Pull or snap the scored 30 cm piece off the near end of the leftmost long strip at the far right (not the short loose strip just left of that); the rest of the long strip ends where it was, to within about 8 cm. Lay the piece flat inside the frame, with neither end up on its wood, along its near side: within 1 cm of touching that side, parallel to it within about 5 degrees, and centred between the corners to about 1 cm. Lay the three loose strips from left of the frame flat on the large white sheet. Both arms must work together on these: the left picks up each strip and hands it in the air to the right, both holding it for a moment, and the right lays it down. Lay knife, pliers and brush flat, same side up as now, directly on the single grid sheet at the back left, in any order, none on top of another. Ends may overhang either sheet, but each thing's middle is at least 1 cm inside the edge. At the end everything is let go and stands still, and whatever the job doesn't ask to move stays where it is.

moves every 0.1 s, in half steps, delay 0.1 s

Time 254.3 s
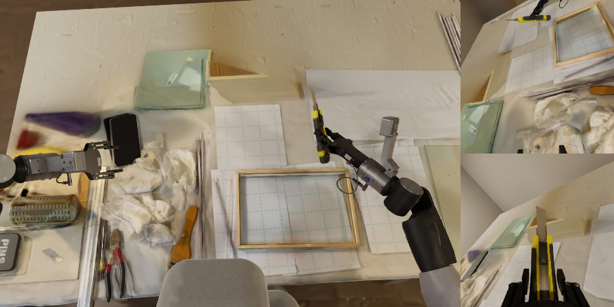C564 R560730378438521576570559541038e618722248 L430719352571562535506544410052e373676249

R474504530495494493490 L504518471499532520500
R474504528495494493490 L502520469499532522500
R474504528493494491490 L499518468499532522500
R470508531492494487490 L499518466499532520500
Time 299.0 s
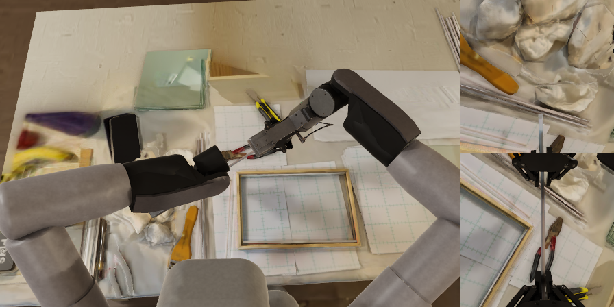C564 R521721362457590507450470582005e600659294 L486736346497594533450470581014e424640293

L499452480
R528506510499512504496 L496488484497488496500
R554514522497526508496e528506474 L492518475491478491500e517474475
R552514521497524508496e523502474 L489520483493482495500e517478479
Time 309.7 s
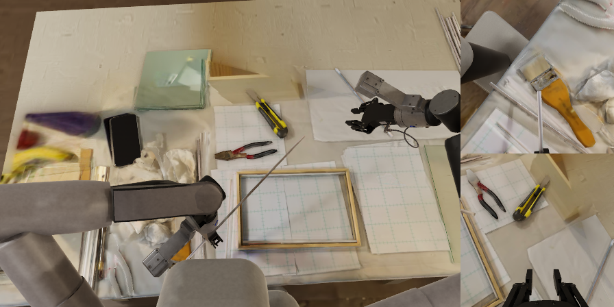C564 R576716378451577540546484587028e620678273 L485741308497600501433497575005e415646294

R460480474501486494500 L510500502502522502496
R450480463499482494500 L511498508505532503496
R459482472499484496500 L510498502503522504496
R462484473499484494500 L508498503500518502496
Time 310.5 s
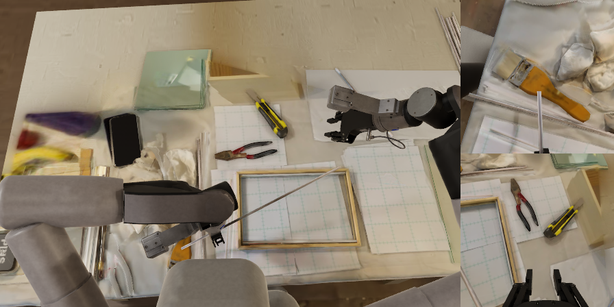C564 R560709366449581529525482595028e619675273 L488740310494600507460491591005e418649299

R463490469499484494500 L499496506503510504496
R463494467499484496500e496480499 L494494511505508505496
R455496454499480494500e495480497 L498494510503512504496
R466496465499484496500 L497494507503508504496
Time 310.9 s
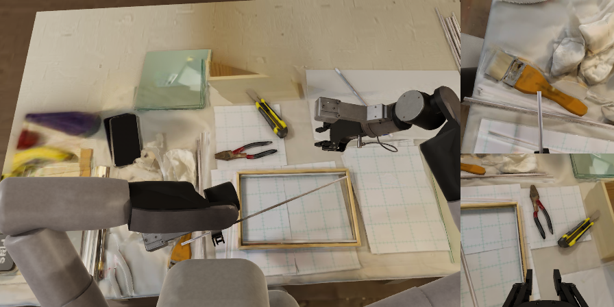C564 R552708359448583522512482598028e619673273 L488739312494599509468490594005e422643295

R466500463499482496500 L497494508503506504496
R460506449497478496500 L498494510502510502496
R468504460499484496500 L497496508502506502496
R472508460500482498500 L495494509502502502496
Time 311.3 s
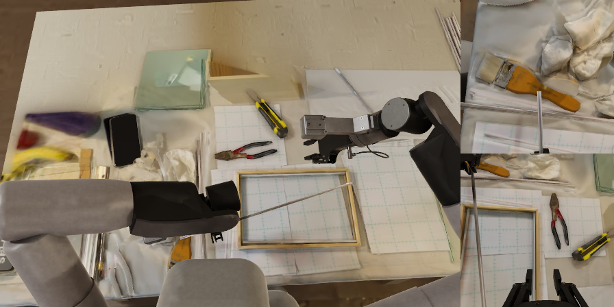C564 R545708350448584515500482598028e619672273 L488738313493599511474488596005e425638292

R466514446498476498500 L494492513504500501496e511478480
R476512461498484498500e499488492 L496494511e515474476
R482518460498484498500e501492490 L492494513506488499496
R478524447500478498500 L486492516508478499496
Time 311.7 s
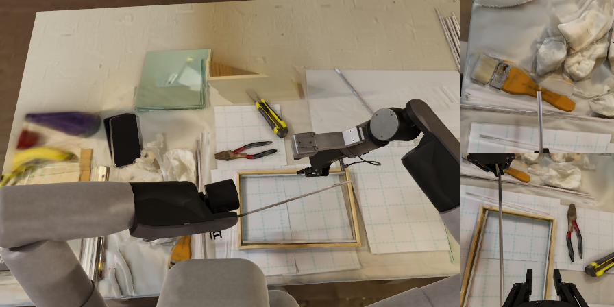C564 R539710342448585508487483598028e619671272 L487737315493599512473486595005e427635288

R484516460500484498500 L488494514506486501496e525466462
R471510466500482498500 L493498505e521476475
R456508462499476496500 L496498503
R451508459499476494500
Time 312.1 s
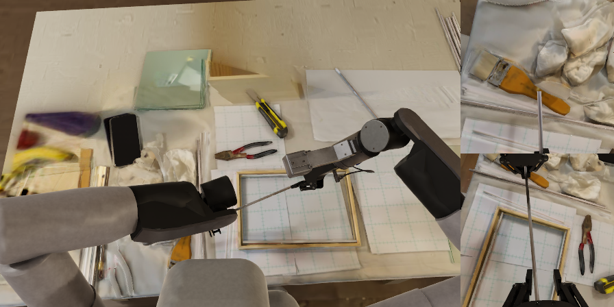C564 R534713334449586501474483595028e619671272 L486736317492599515465484592005e430630283

R471522480499486496500e488476512
R487534496500494498500e494486503
R498536500 Le510490488
R496528501 Le512490486
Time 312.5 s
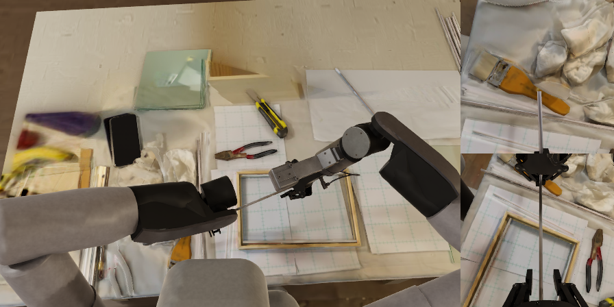C564 R529717331450587497466483592028e617667274 L486736317492599514465484592005e430629283

R498524500
R498520498
R498518498
R498516500e496488501
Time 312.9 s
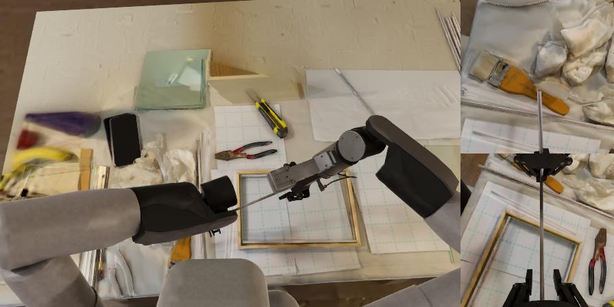C564 R528722331451587497466483592028e617668275 L486736317492599515465483592005e432628281

R498516500e496488501
R500514500
R498510498
R500506498
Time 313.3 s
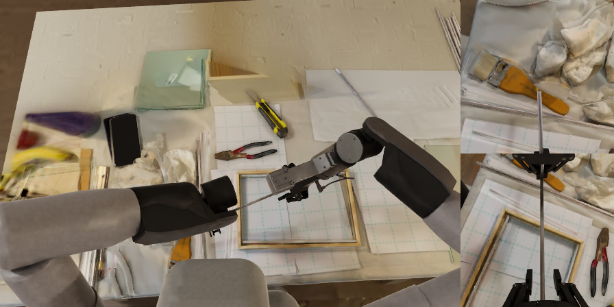C564 R528724332450587497466483592028e617667275 L486736317492599515465483592005e432628281

R500504498
hold
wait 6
R500500500500498500472
R500500500500500500472
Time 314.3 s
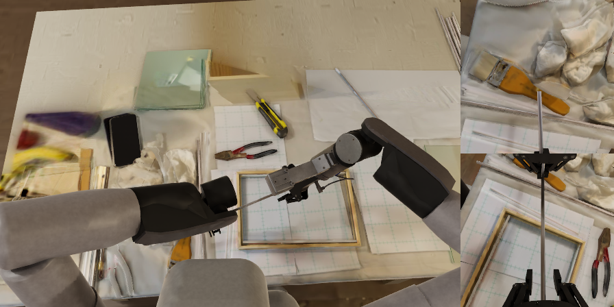C564 R528725331451587497465484592022e616667275 L486736317492599515465483592005e432628281

R500500500500500500485
hold
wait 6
L498500500500500500514
L498500500500500500510
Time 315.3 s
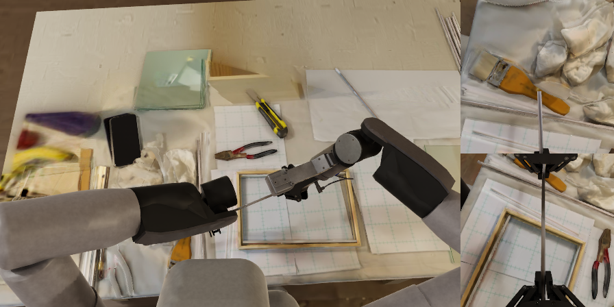C564 R528725331451587497465484592005e616667275 L486736317492599515465483592006e432628281

L500500500500500500507
hold
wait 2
L499472496500492498500
L499444492497484496500
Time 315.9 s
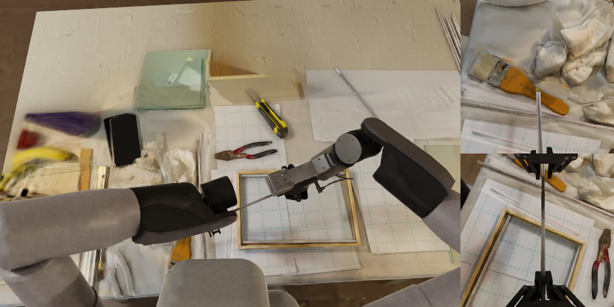C564 R528725331451587497465483592005e616667275 L485736317492599514465484592015e432628280

R516504526498512502496 L494466503499478492500
R530510552499524506496 L489504510501474490500
R533514562499528506496 L481522509499476492500
R535516560497526507496 L485518506499478494500e483508509
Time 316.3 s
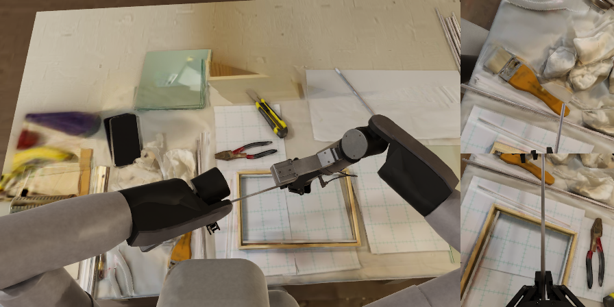C564 R531726338448586502474483595005e617668275 L484732317495599512450487586015e430625275

R535514561497528507496 L490514503497478494500e478514515
R535514558499528506496 L496514501495482493500
R533514558499526506496 L494514503497482492500
R535516561497528507496 L494514503497480494500
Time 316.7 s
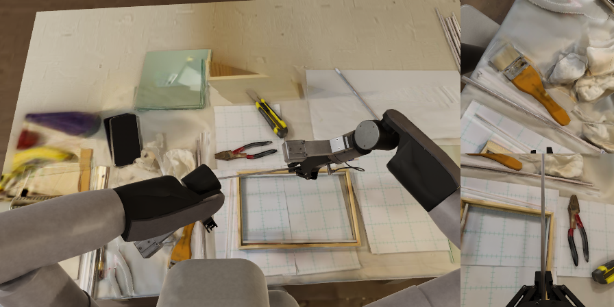C564 R538728350446583511493483598006e618670275 L482735318498600510437491577015e428626277

R535516558497526505496e501518510 L494510501497482496500e476516518
R533516556497526505496e500520512 L496510503497482496500e469522523
R533516562499528506496 L503512495493480493500
R535516558499526506496 L502510498495480495500
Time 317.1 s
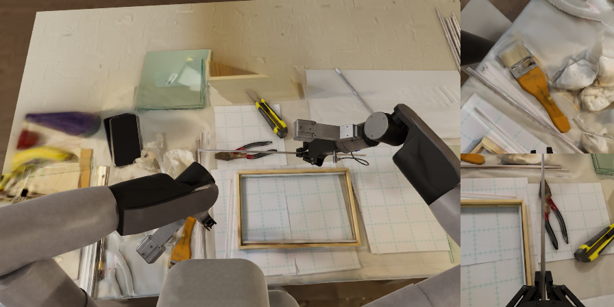C564 R545731362445581520513484598006e618673277 L481737318500600507427495568015e425629279

R535514558497524507496 L498508502497480496500e478516513
R535514561497526507496 L498506502497480496500e470522519
R533516560499526504496 L503508495493482493500
R533516558499526504496 L502508498493482497500
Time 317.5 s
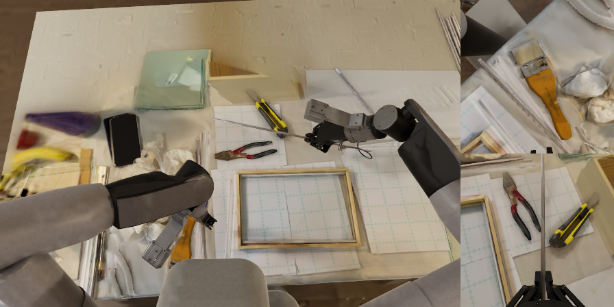C564 R552734375446579530531486594006e616674280 L481739317502600504418499557015e422631281

R533514560497526505496 L500508500496478499500e486516516
R533514558497526505496 L500508502498480498500e477522520
R533516558499526504496e491520522 L505508495493482497500
R535516560499526506496e491522524 L503510493494480499500
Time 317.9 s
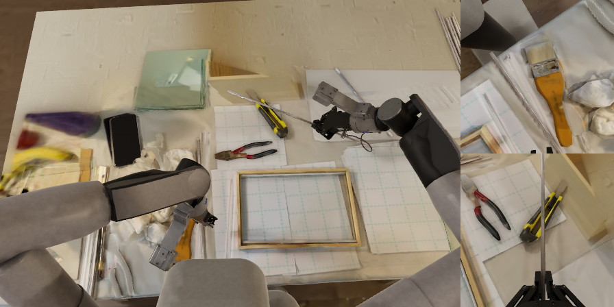C564 R559736387450577539549489586006e614675284 L481740317503600501410502544015e420633283

R531518556499524506496 L500510500496480501500e490516516
R533518558497526505496 L498508500494480503500e485522520
R533516560497526507496 L503508495492480499500
R533516558499524504496 L502508498496482501500
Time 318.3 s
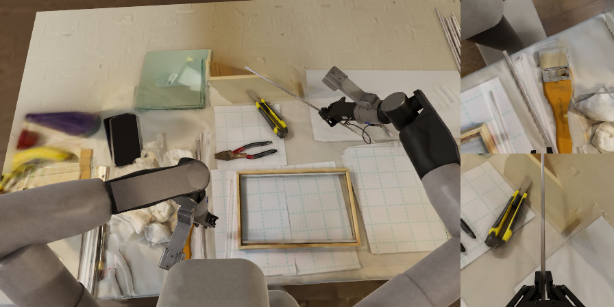C564 R566739399454575547565492576006e612678289 L481742316502600497405502531015e419635286

R533518558499526504496 L498510498496480503500
R531516560499526506496 L497510496494480503500e488520518
R531516556499524504496 L496510499494482503500e481526521
R533520556497526505496 L503510495494478501500
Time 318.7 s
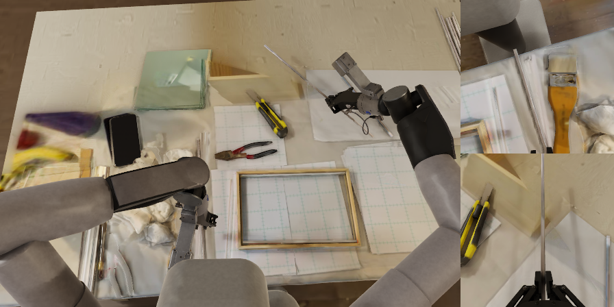C564 R573741411460574555578496563006e608680295 L480744315500600494402501517015e419636287

R531522556497524507496e469530537 L501510496494476503500
R523520545499518504496e474528530 L498510498496482503500e490518514
R512532525498512502496 L498508498496488501500e482522515
R504538512498506500496 L503506495496490499500
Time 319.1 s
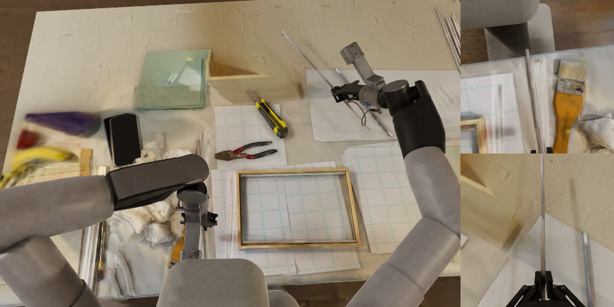C564 R579745421466573559586499550006e603684301 L480745314499600491400500504015e418639289

R501536508 L502504498498490500500
R501528506500502500496 L500502500498492500500
R501522504 L498504498498494500500
R501518504500502502496 L500504500498494500500e491512505
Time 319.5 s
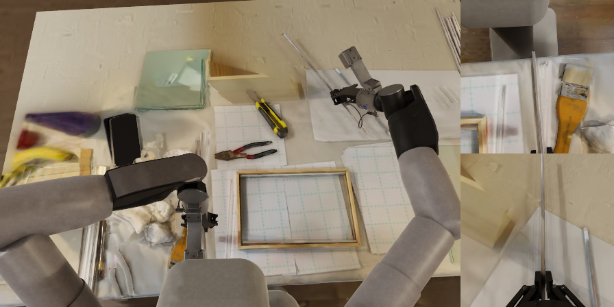C564 R580751422468573560587499548006e601687303 L480746314500599489400500498015e417640290

R499514504 Le491512507
R501514504 L502502500498494498500
R501514506500502500496 L500502500498494498500
R499514504 L500502500500494500500
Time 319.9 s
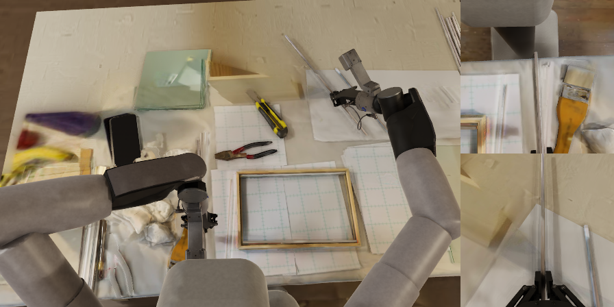C564 R580754423468573560588500547006e600689303 L480747313500599488400500495015e416641291

R496508503
hold
hold
hold
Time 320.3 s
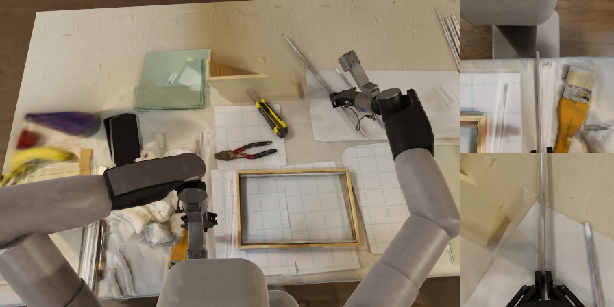C564 R580756423468573560588500547006e600689304 L480747314500599488400499493015e416642291

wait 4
R500498500500500500514
R500498500500500500512
R505470493500500500509
R508446487
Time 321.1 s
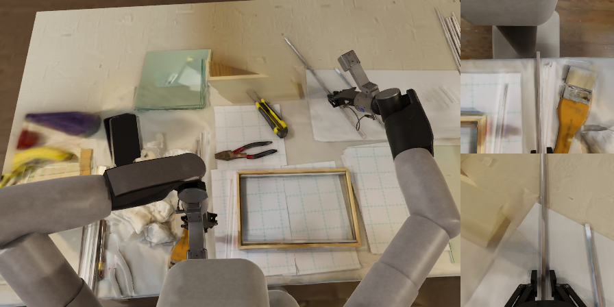C564 R580755423468573560588500547016e600689304 L480747314500599488400499493015e416642291

R510450488
R509466491 L500518498
R507476491 L499532496
R507478493 L497536490
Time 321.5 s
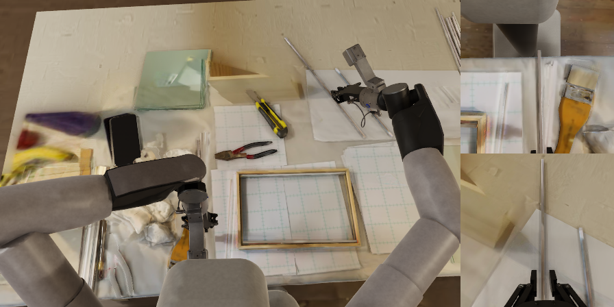C564 R581747421468573560588500547016e603685301 L480749314501599489400500492015e416642292

R505482493 L499530492e488528518
R503484493 L499524494e487528518
R503488493 L501520494
R503490493 L499516496502502500500
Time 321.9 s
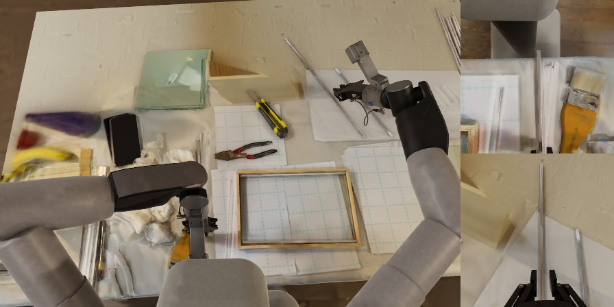C564 R581743420468573561588500547016e604684300 L480754313500599489400499492015e415646295

R503492493 L499516496
R503492495 L499516496
R503492495 L499516496e490522512
R503494495 L499510496e487522510
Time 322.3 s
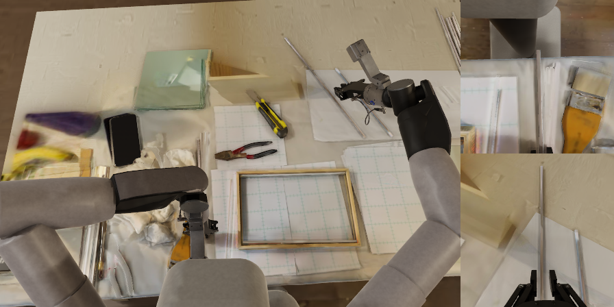C564 R582741420468573561588500547016e604683299 L480757312500599490400499493015e415647296

R503498495 L501504496
R503502495
R501502496
hold
hold
R504502497
R504502497
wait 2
L500502500500500500486
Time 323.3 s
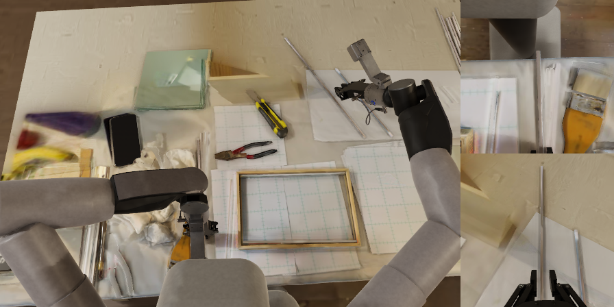C564 R582741419468573560588500547016e605683299 L480758312500599490400499493015e414650297

L500502500500500500486
L500500500500498500494
hold
hold
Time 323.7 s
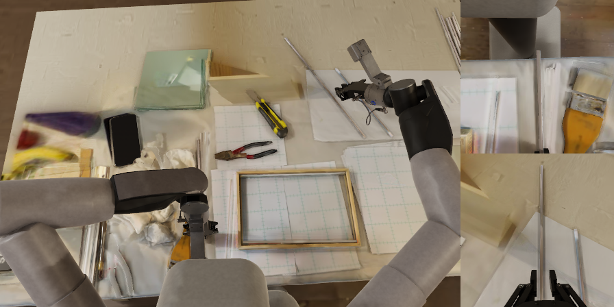C564 R582741419468573560588500547016e605683299 L480758312500599490400499493005e414650297

hold
L500452500
L500404500
L503426510
L504472512
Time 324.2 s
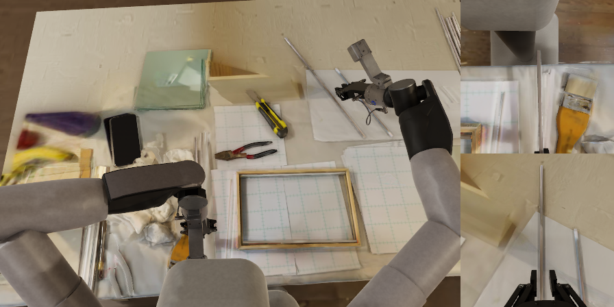C564 R582741419468573560588500547016e605683299 L480748311500599488400499492005e412646293

L501496504
hold
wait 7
R488492486502490498512 L502496486508514501496
R475484469503478493512 L502494471514528502496
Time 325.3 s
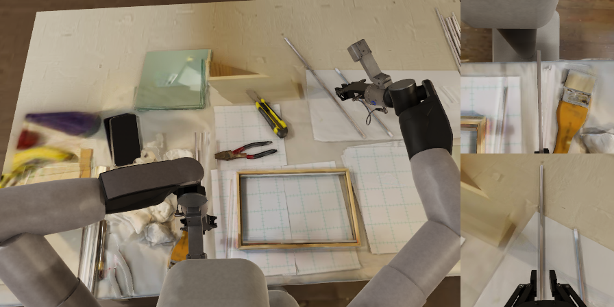C564 R582741419468573560588499548018e605683298 L480746312500600491400499494005e412645291

R468476460505472493508 L506494471512536498496
R468476458505472495500 L507496481507538495496e498486486
R471476456503472495500 L511496490503536492496e497494490
R473474451503472495500 L508496497501534492496
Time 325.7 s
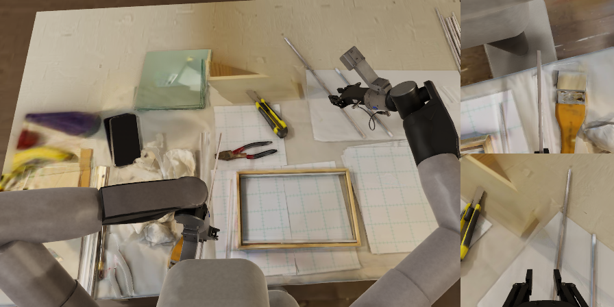C564 R576737410460574555576494564028e609680294 L481745308501600498402501520005e411643289

R470470450503472495500 L512498502499534490496
R470472446501472494500 L515498504498534488496
R467470444501472496500 L515500506496534488496
R467470442501472496500 L515500506494532487496
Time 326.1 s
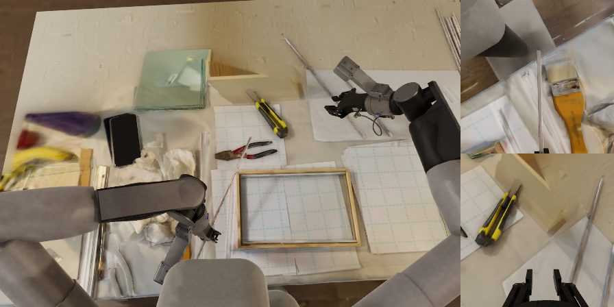C564 R570732399453575546561491578028e612678289 L484744308507600497411508545005e409646290

R481480466500484498500 L511500504497518492496
R479480465500484498500e508508489 L511500504497518492496
R472480448500476498500e512508484 L513500506494528489496e485544522
R474484463500482500500 L511500504495518491496e487538518
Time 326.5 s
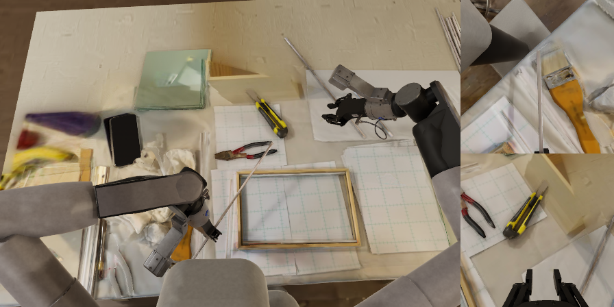C564 R565728390448577538548490587028e614677285 L486744310512599493422514561005e407651293

R477484465500484498500 L513500504495516493496
R468478448500476498500 L513500508495526493496
R476482459500482500500 L509502507495518493496
R476484461500484498500 L508502503497514494496
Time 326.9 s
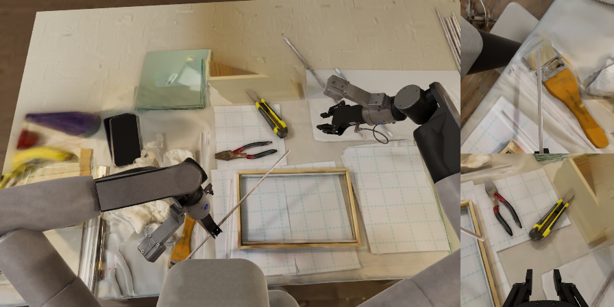C564 R560725381444578530536490593028e616677282 L488743311516598488433520571005e405658297

R468482448499476496500 L507498505497520496496
R472482460502480500500 L508498503498514498496
R474486459502482500500 L507498503502512502496
R467486444500478498500 L501496504505516505496
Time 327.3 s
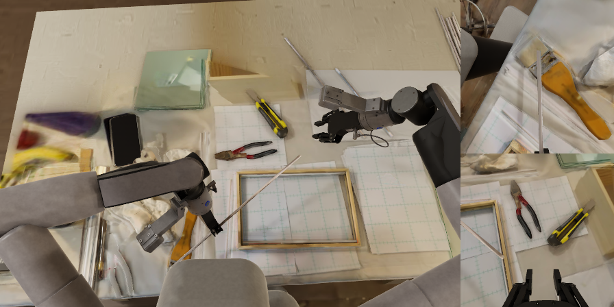C564 R555722372442578522523490597028e617676280 L489743312516598485442521578005e406661299

R469486456500482500500 L497496507505512505496
R470486458502482500500 L492492511512510510496
R466488444500476500500 L493490509514514512496
R471490456500480500500 L497490505511512508496
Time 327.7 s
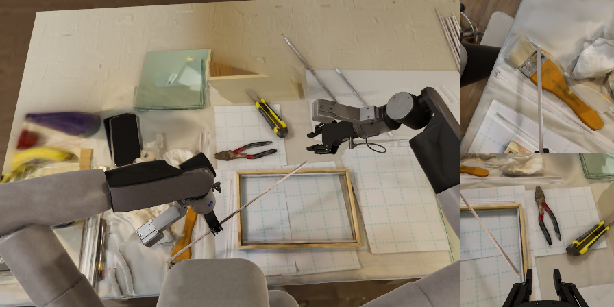C564 R549720361440579513509491599028e618676278 L489741314511599490448514584005e412652297

R472494458502482500500 L493490507514514510496
R466494444502478500500 L490488514520518513496
R471496454502482500500 L493488507516514512496
R473498453502480502500 L493488509516516510496e527464480
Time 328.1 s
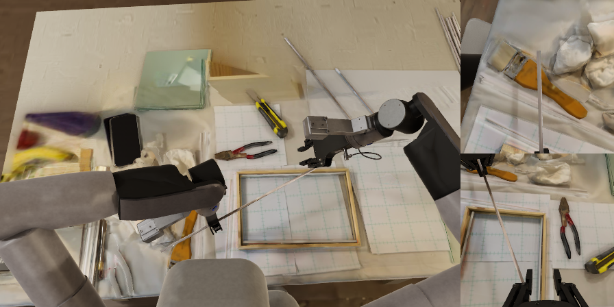C564 R543719352439579504495491599028e618676277 L488739316503600500457501590005e417644294

R467502442502476502500 L492486513518520513496e529462478
R473500453502482502500 L493488509516514510496
R471504452502480500500e501490494 L496496503507506505496
R466506444502476500500e498486498 Le516478484
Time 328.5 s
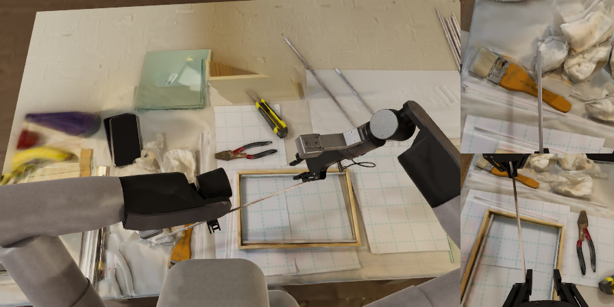C564 R538719342439579497481489598028e619677275 L486736318496599511466489594005e421639291

R464508445502474498500 Le521474479
R477504469502484500500
R486518486500494500500
R489530496 Le519478481
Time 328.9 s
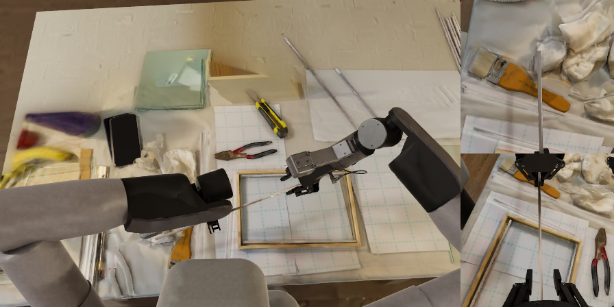C564 R532721334440579490469488594028e619675275 L486736318496599511467488594005e424635288

R491536495 Le524472474
R492530497 L496500503
R493522497500498500500
R493518497e497488505 Le516484484
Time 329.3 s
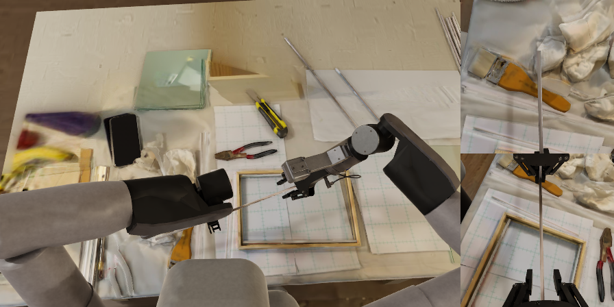C564 R531727333440579490469489594028e619676275 L487736318496599511467488594005e427632285

R494516499e495486505 Le519480479
R496512499 L496500503
R494512499
R493514497
